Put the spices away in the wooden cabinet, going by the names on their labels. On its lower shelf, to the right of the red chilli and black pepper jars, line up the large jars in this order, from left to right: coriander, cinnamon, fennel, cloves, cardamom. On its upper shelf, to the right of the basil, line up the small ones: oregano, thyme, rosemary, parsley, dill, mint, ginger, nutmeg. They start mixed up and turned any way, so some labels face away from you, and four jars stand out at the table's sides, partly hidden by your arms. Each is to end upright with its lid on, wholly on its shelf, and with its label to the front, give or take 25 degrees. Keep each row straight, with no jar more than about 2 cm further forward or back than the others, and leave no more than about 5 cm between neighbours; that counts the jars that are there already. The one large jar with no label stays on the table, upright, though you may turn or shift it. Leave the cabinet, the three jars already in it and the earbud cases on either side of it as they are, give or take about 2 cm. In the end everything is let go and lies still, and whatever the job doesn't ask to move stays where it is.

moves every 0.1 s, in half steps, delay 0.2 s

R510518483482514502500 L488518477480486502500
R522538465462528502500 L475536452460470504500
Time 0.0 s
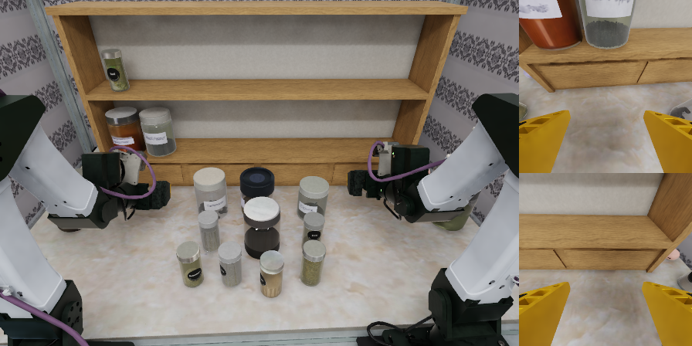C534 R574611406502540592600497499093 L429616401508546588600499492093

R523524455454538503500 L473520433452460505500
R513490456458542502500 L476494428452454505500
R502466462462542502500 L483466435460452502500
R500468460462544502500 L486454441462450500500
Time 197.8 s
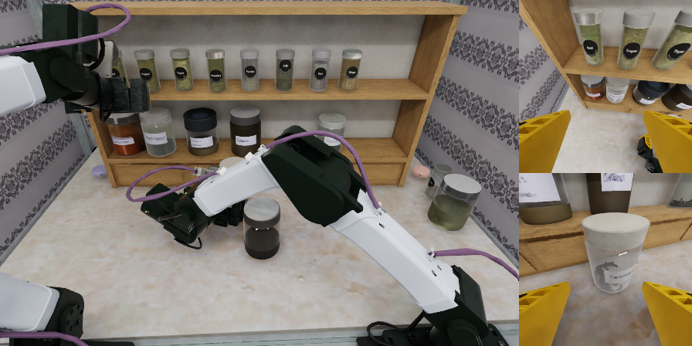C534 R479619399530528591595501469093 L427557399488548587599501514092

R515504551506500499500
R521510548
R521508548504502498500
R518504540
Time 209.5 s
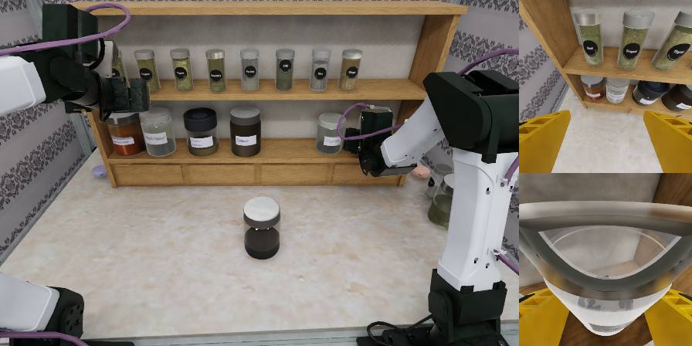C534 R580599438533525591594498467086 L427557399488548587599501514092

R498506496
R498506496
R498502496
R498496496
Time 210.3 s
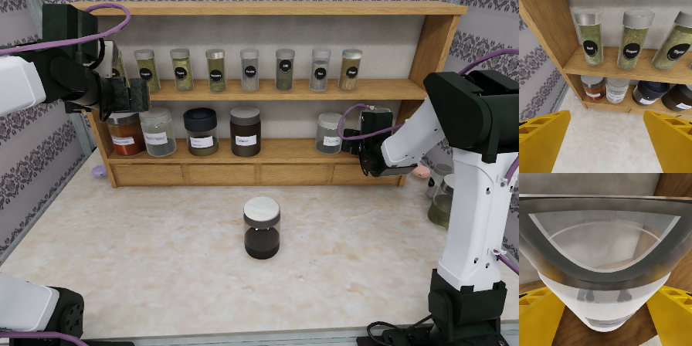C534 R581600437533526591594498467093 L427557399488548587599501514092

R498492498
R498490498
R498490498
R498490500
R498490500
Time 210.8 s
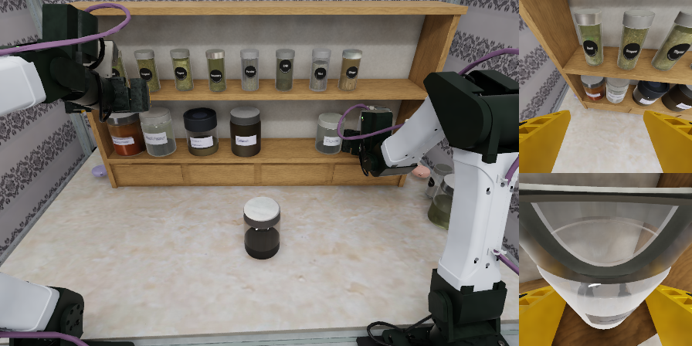C534 R581600437533527590594497467093 L427557399488548587599501514092

R498490502
R498490502
R498490502
R498490502
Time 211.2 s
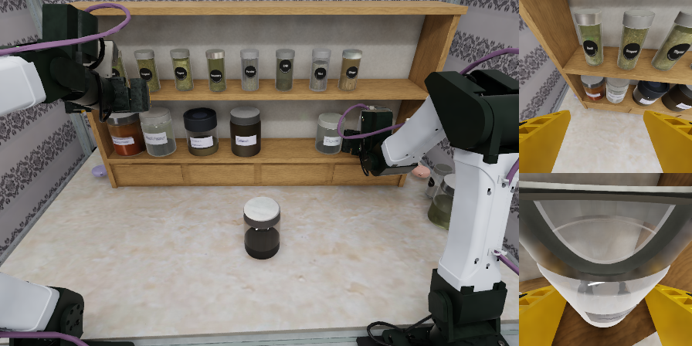C534 R581600437533528590594497467093 L427557399488548587599501514092

R498490502
R500494502
hold
hold
hold
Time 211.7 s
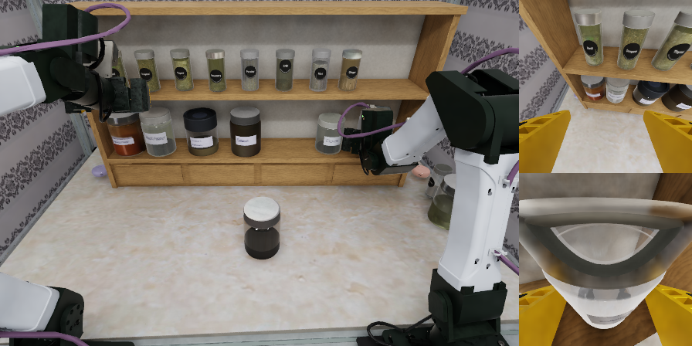C534 R581599437533527591594497467093 L427557399488548587599501514092

R491486491
R484476480504498502500
R485470469
R484482461
R486496459498500500500
R488492459
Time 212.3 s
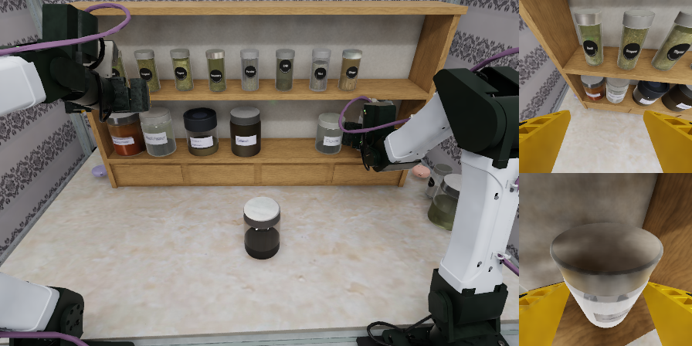C534 R580594436532524592595499468093 L427557399488548587599501514092

R491490457
R493492456500506500500
R486514441488500499500
R478536426475496497500
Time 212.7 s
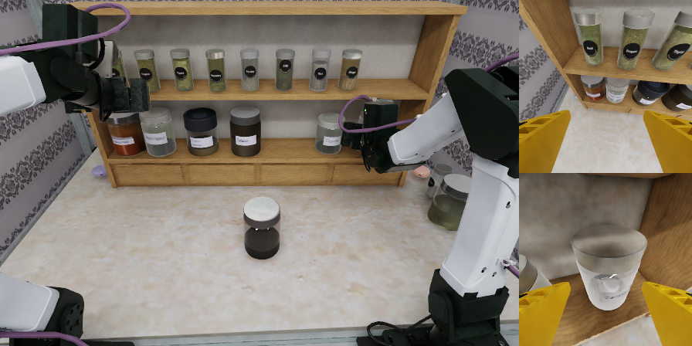C534 R577591431530524592595500469093 L427557399488548587599501514092

R475558396454476499500
R477576376436460501500
R493566376428446506500
R506556385424438506500
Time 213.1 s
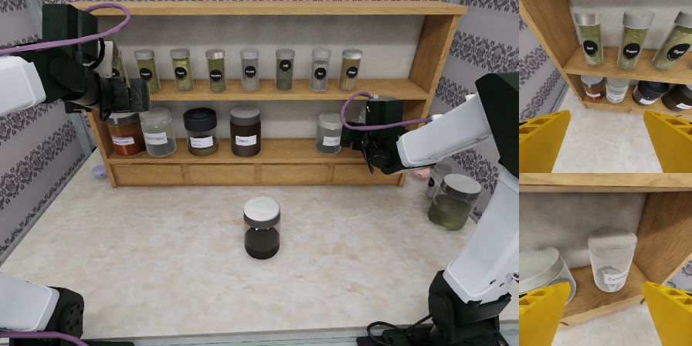C534 R573587421524529593597499476093 L427557399488548587599501514092

R525560391422438502500
R521556395424436500500
R521550397425436498500
R525544395429436497500
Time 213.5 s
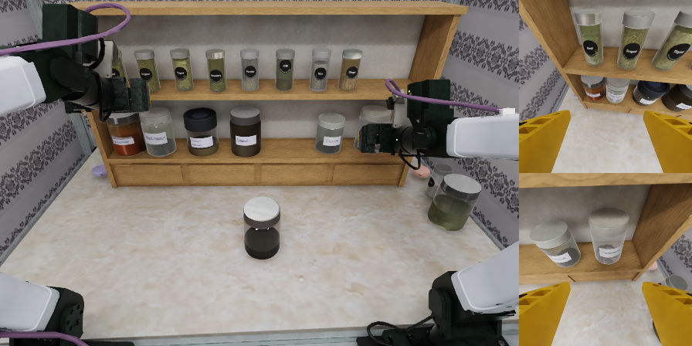C534 R579585407502552586600500498093 L427557399488548587599501514092

R531540398431434491500
R538544401428434490500
R548558404420430482500
R560564401415428477500
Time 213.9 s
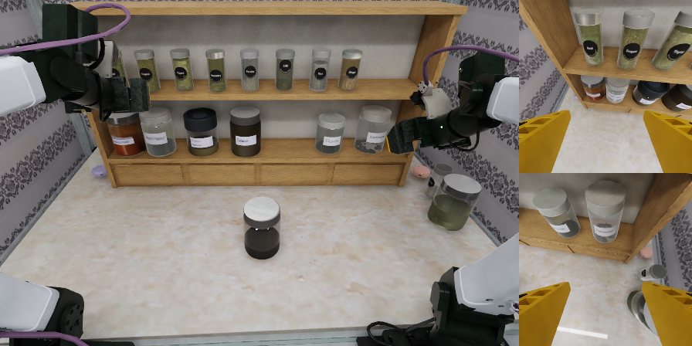C534 R589581397488571569598497520093 L427557399488548587599501514092

R579574415412422469500
R596580423408420464500
R597586447418432463500
R592584462428444463500
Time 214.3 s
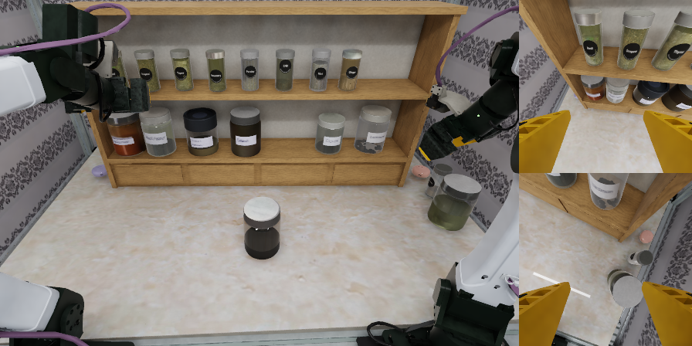C534 R603584391487591540587491548093 L427557399488548587599501514092

R562578461441460474500
R544570463450470483500
R522564461457480495500
R506558465464486502500
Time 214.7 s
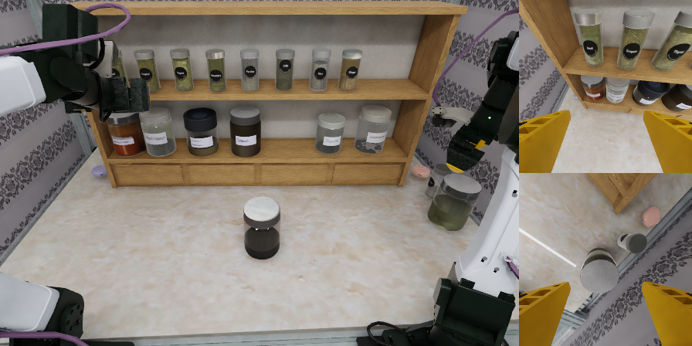C534 R616591393499598518572488568093 L427557399488548587599501514092

R498550466468492505500
R492544467471494507500
R490542467473494509500
R491542469473494509500
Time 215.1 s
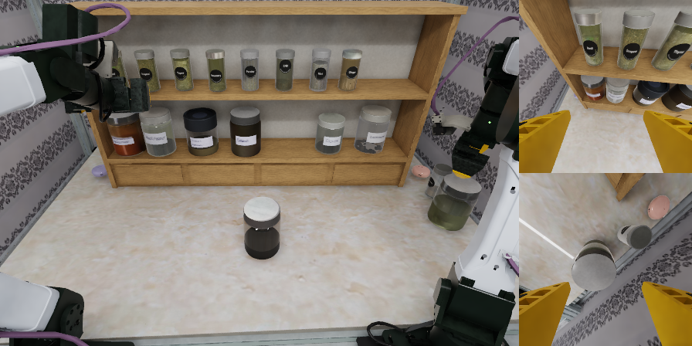C534 R620595392504599511567489573093 L427557399488548587599501514092

R490542467473494511500
R491542469473494511500
R489534469475496509500
R491520475483498506500
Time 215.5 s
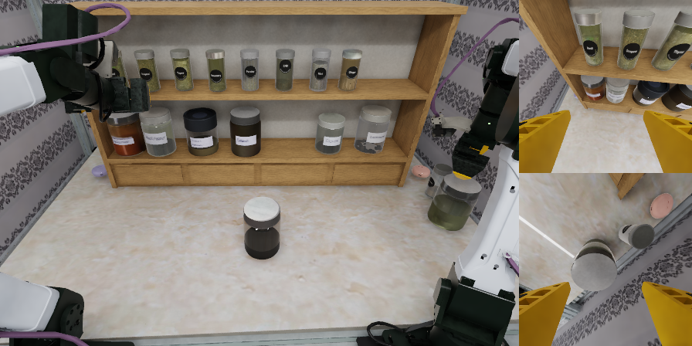C534 R620597392504600508567491574093 L427557399488548587599501514092

R492506481490498503500
R495500488
R495500492
R498500496
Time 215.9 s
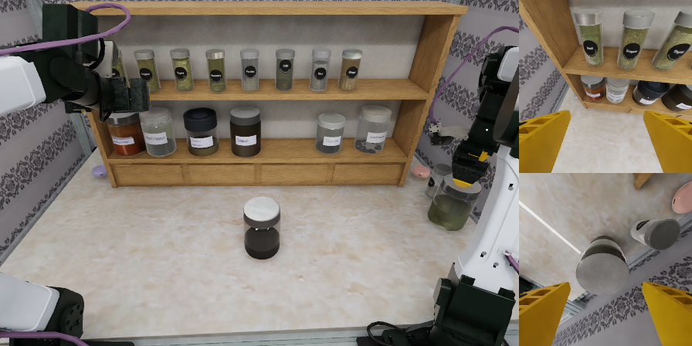C534 R619600389501600500566499575093 L427557399488548587599501514092

hold
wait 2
R509520513508500497500
R519540528515500492500
R519558528515500492500
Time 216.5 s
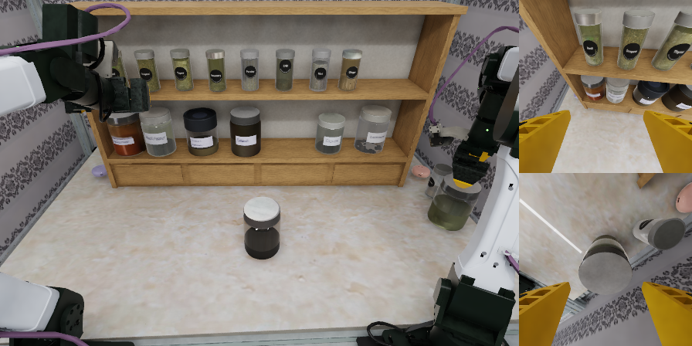C534 R619600388500600499565501576093 L427557399488548587599501514092

R519560528515502492500
R517552524513502495500
R514550521512502495500
R507548507504502498500
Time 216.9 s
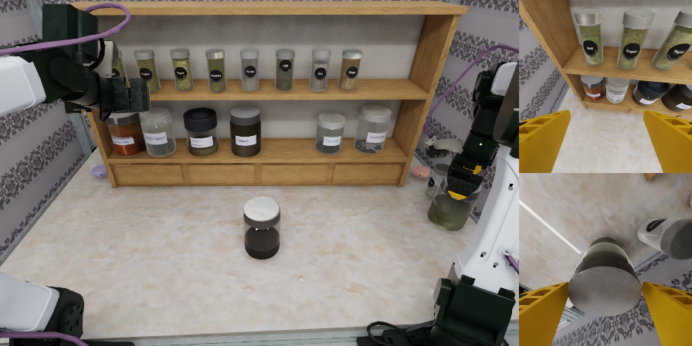C534 R619609388501600500565500576093 L427557399488548587599501514092

R499546492496502502500
R501532494
R504524500
R506518503502502500460
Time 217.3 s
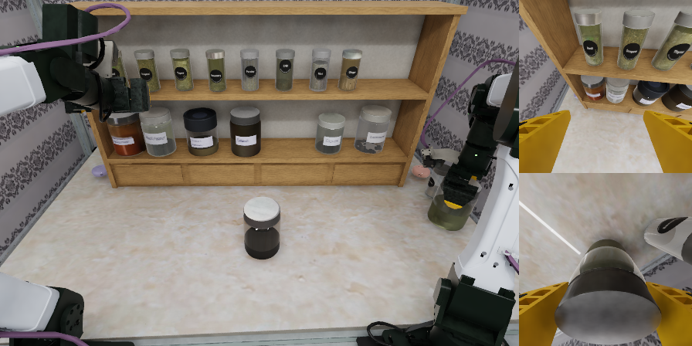C534 R619614387500600499565501576093 L427557399488548587599501514092

R507516505502502500460
R504516504502502500460
R504516504502502500460
R504516504502502500460
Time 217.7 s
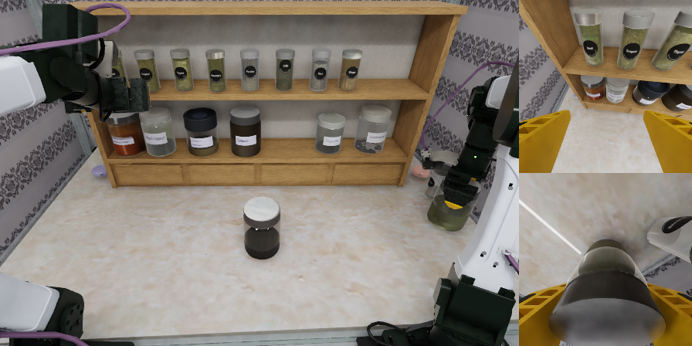C534 R619615387500600498565501576079 L427557399488548587599501514092

R499484492498506502490
R492452481494512503490
R483432488500536502490
R473414495504560500490
R447418514513592495490
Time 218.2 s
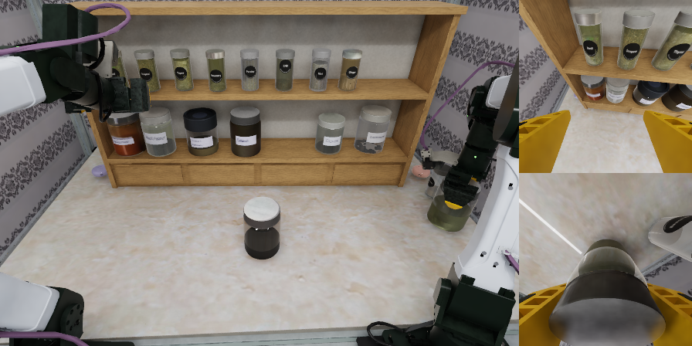C534 R619615387500600498565502576079 L427557399488548587599501514092

R420424527521614492490
R390432522519618494490
R376444507516618498490
R385456500512614501490
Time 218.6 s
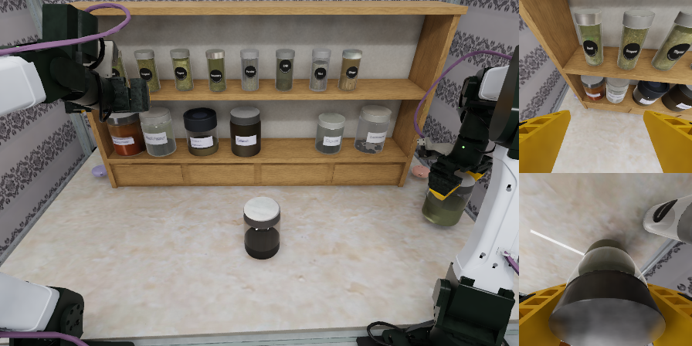C534 R614611387500600496587502550079 L427557399488548587599501514092

R393462497510610501490
R397468499508604501490
R399474499506602499490
R400470501508602499490
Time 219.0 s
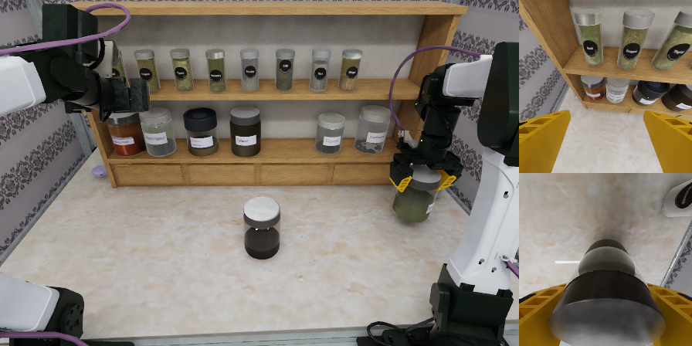C534 R592608388501600496600499498079 L427557399488548587599501514092

R402466504510602499490
R402462504512604501490
R400460507512608503490
R394460507512608503490
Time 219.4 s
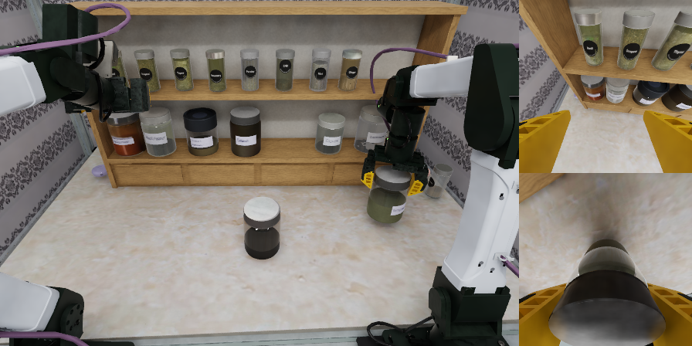C534 R576609388502600495590496457079 L427557399488548587599501514092

R388458508512608503490
R392462509510594503490
R402470506506580503490
R428482500502550502490
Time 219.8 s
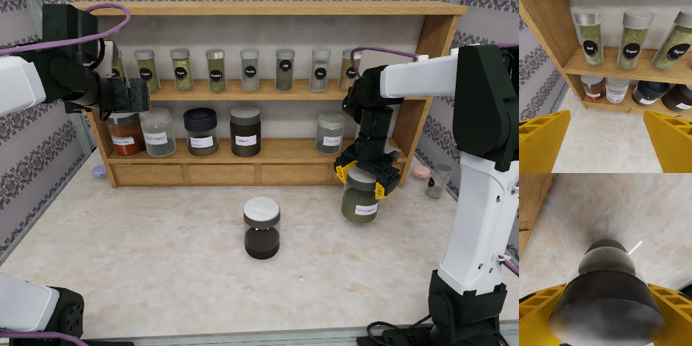C534 R560608388502600497563496423079 L427557399488548587599501514092

R445488494500526500490
R467482495500512502490
R482476502502508502490
R490472505504508502490
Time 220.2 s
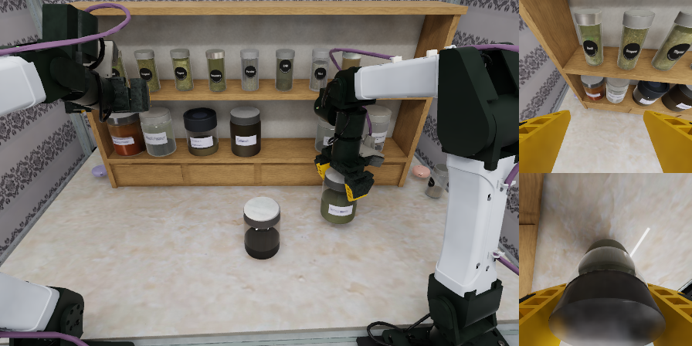C534 R549608387502600497546496411079 L427557399488548587599501514092

R492472505504506502490
R492474503504506502490
R492474503504506502490
R494478503
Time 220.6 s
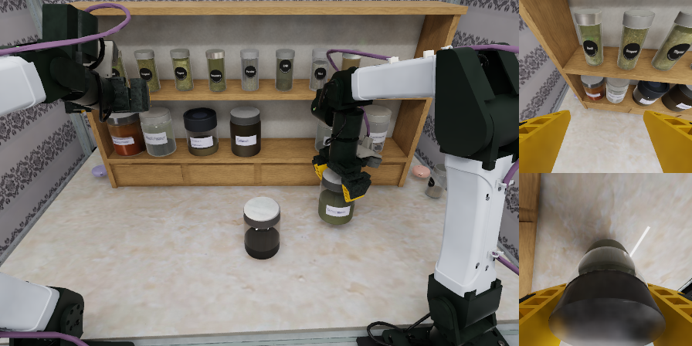C534 R547609387502600496545496411079 L427557399488548587599501514092

R496484500
R498488498
R500492498
R500494500
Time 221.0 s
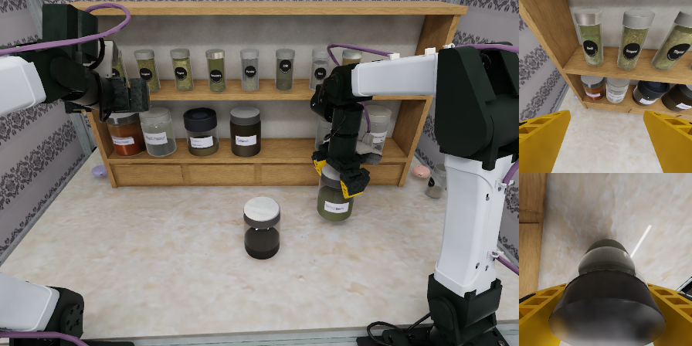C534 R547607388502600497543497410079 L427557399488548587599501514092

R498494502
R498494502
R498494502
R500494502
R500494502
R500494502
R500494502
R500496502
R500496502
R500496502
R500496502
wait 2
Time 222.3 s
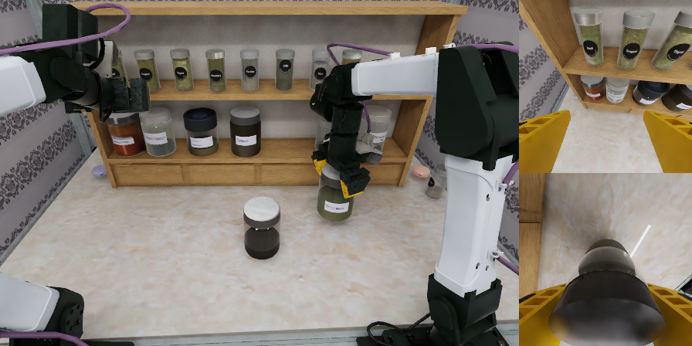C534 R547606387502600497542497410079 L427557399488548587599501514092

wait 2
R519496504502458500490
R537490508504416502490
R545492505504380500490
R551498503502364498490
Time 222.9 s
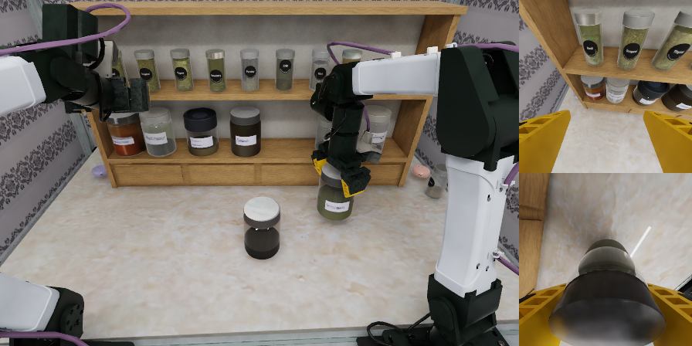C534 R547605388501600498550498414079 L427557399488548587599501514092

R542510498500360496490
R531520493495360494490
R527524489493368495490
R525522491495376494490
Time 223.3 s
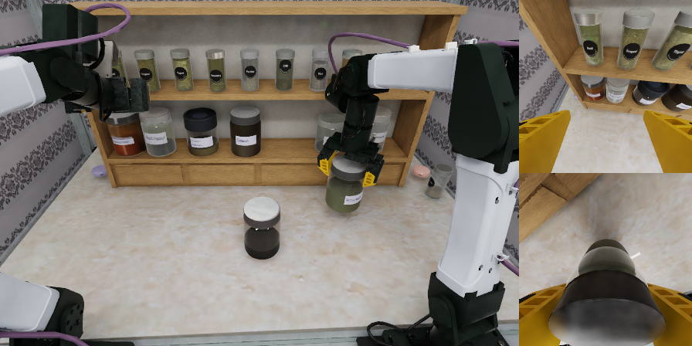C534 R552602390500600502587501450079 L427557399488548587599501514092

R522522500498400496490
R519522508502420498490
R514532515504450500490
R510542517506470499490
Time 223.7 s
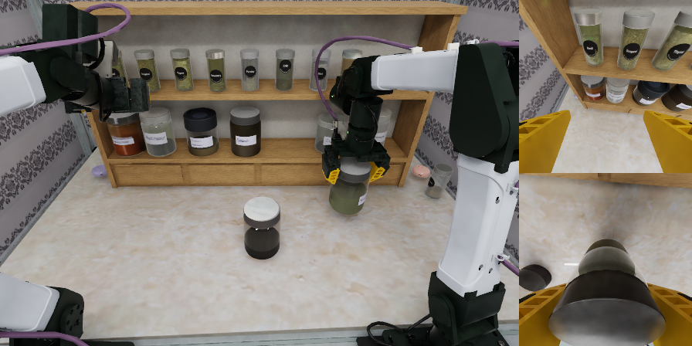C534 R554603389501600501600499507079 L427557399488548587599501514092

R507552513504488500490
R507556511504498502490
R507554509
R507552509502502500490
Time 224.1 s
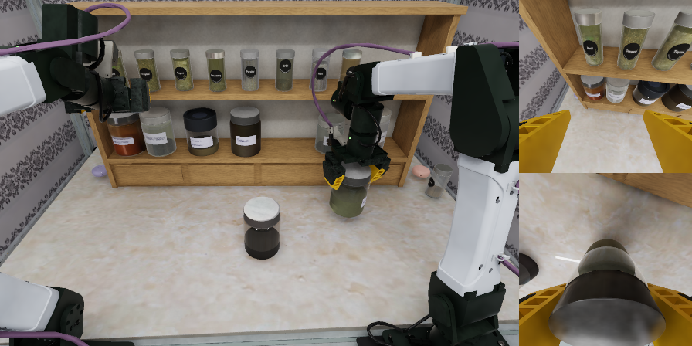C534 R555607390501600502596499526079 L427557399488548587599501514092

R510548499496502498490
R513548489492502497490
R513544489492502497490
R511538491492502497490
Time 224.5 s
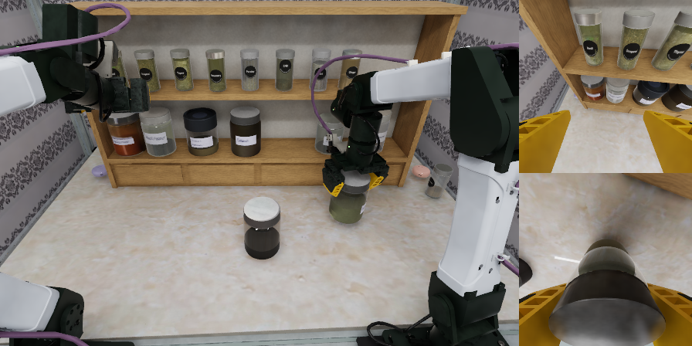C534 R555611389501600502597499526079 L427557399488548587599501514092

R510532497494502499516
R510532499496502498516
R510532499496502498514
R510530499
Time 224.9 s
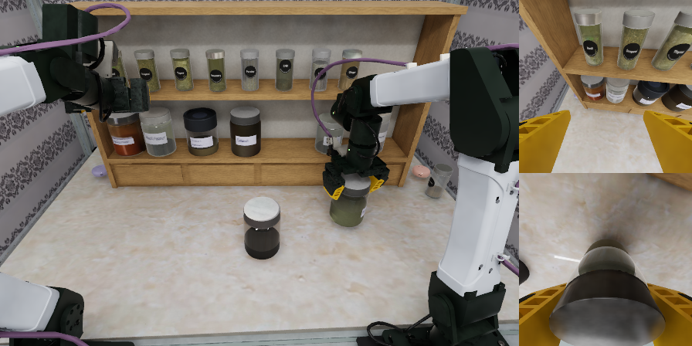C534 R556612388501600501597499526086 L427557399488548587599501514092

R510530497494500499500
R506524495494500499500
R499494486492496497500
R493466475488494497500
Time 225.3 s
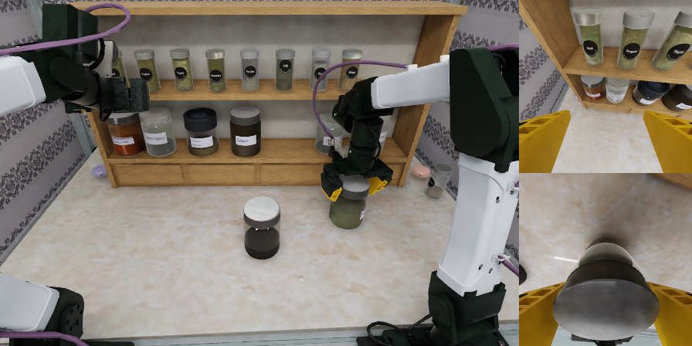C534 R557613389501600501597499525093 L427557399488548587599501514092

R493450477488494497500
R494436483492494497500
R496432480490496497500
R499432470485496496500
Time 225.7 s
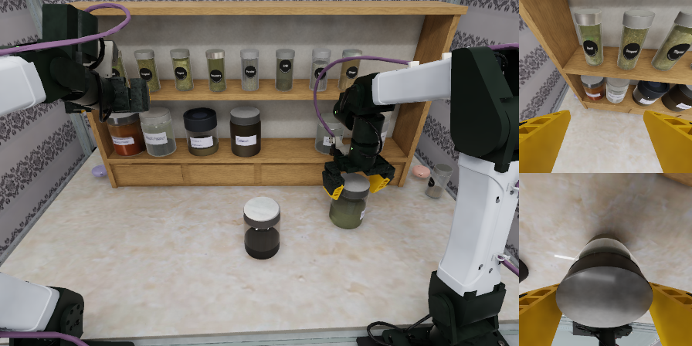C534 R557610388501600499597499525093 L427557399488548587599501514092

R497406476494492499500
R494384483502490502500
R486396503523476508500
R482418518537462512500
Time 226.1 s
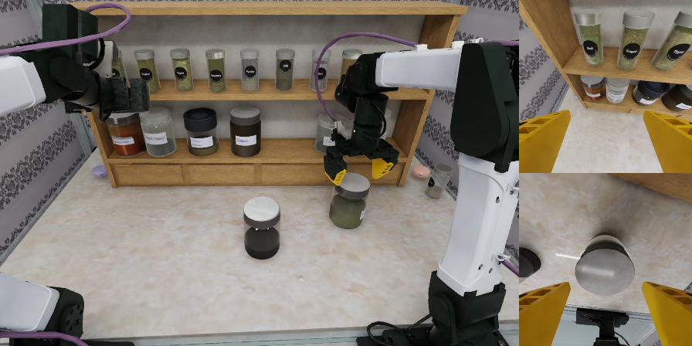C534 R557600389501600499597499525093 L427557399488548587599501514092

R478446504554436518500
R474464499571414525500
R482482480578398532500
R492484479582388537500
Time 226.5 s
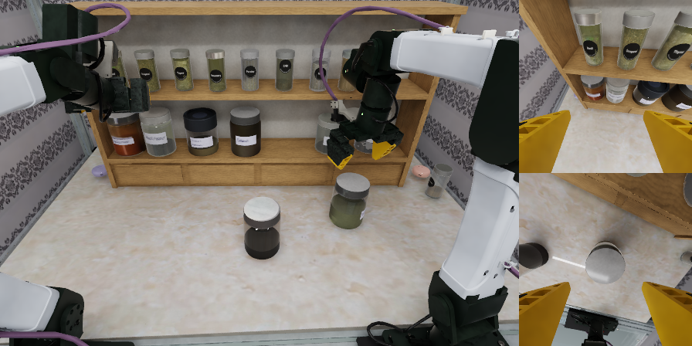C534 R556591389495599515590498543093 L427557399488548587599501514092

R502498498571402541500
R499512508555412542500
R493514513541422542500
R492514503533430543500
